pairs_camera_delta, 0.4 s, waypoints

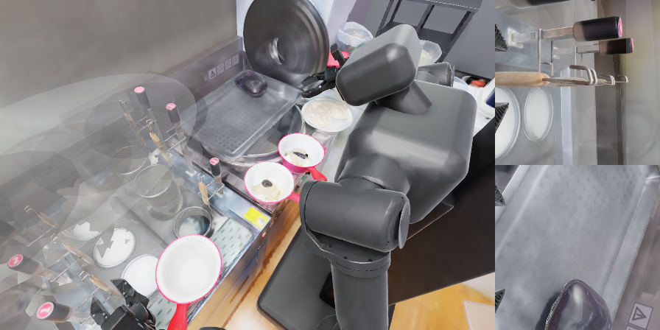R 250 -344 1017, -80 20 56, 15 -84 52, 69. L -358 321 570, -80 -28 53, 57 -60 56, 45. Camera 951, 0 -63 -77

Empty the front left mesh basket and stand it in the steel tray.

R: position x=+0 y=+0 z=+0 grip=+1 | L: position x=-29 y=-13 z=+21 rotation rx=+0.1 ry=+0.4 rz=-0.1 grip=-45
